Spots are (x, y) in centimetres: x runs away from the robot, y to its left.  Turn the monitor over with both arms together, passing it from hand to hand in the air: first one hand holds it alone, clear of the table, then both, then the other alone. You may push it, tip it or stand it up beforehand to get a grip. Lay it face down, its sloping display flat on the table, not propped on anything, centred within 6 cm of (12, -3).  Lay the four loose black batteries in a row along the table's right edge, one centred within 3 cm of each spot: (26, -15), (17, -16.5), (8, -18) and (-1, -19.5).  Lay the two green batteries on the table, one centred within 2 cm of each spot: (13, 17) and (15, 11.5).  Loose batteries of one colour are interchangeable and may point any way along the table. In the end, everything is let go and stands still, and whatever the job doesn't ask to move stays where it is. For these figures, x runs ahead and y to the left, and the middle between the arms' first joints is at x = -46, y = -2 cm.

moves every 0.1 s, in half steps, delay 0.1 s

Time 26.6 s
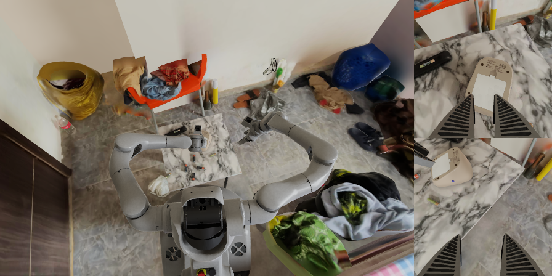C561 R549825431468592521553499584074e610722343 L482834429501588548600501496036e412713366

L494504473
L498502474502498498500
L492506471
L490506473e508482503
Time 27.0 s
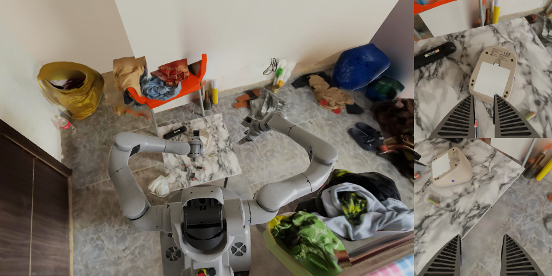C561 R549825431468592521553499584074e610722343 L479836422501588548600500498036e412711366

L490506473e510478503
L498500476502498498500
L498504472
L494508469
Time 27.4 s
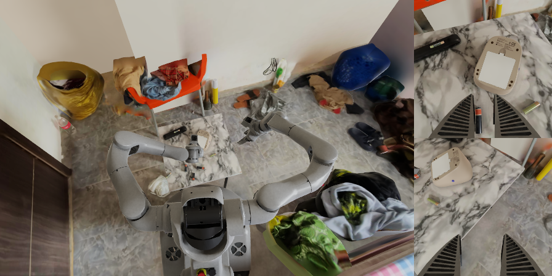C561 R549825431468592521553499584074e610722343 L477838417500587549600500500036e412708366

L495508480e522480506
L497506482502498500500e531472508
L505492492
L501500482
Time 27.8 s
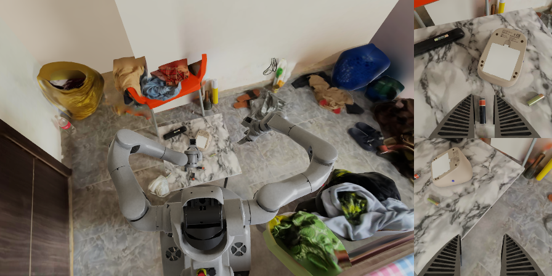C561 R549825431468592521553499584074e610722343 L475840412499587549600501501036e415706367

L501500488e520480503
L501500492e530474506
L506494496
L503498492
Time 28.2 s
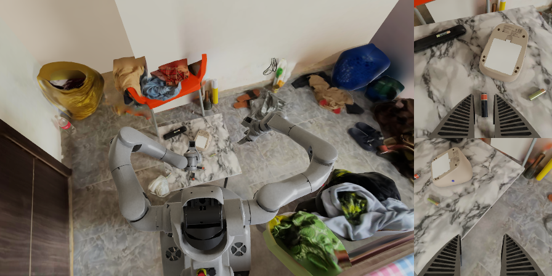C561 R549825431468592521553499584074e610722343 L474841410499587549600501501036e419704368

L501502488500500498500e528482504
L503502490e536476505
L508494499502500498500
L504496496
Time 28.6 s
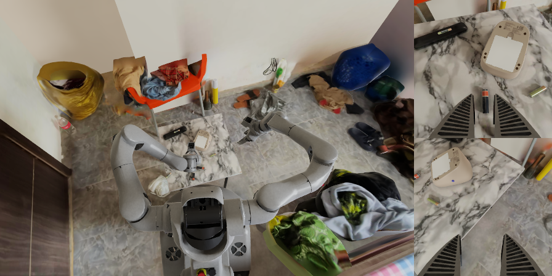C561 R549825431468592521553499584074e610722343 L473841408499587549600500502036e422701368

L502500496e512496501
Le512496501
L504498498
hold
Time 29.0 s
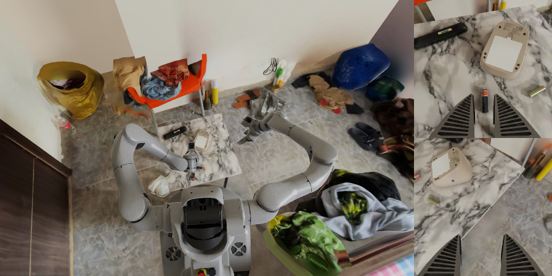C561 R549825431468592521553499584074e610722343 L473841408499587549600500502036e424700368

L504500498
L504500498
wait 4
L502510500
L502520504
L500526504e534508504
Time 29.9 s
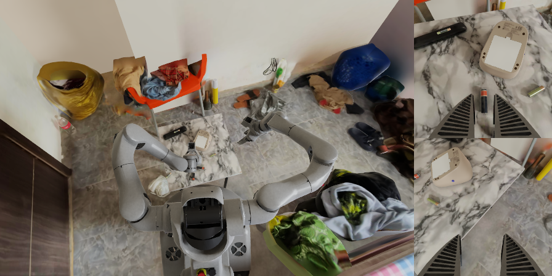C561 R549825431468592521553499584074e610722343 L474842408499587550600499502036e425700368

L502526502e542502505
L505514510
L501508508
L500512502
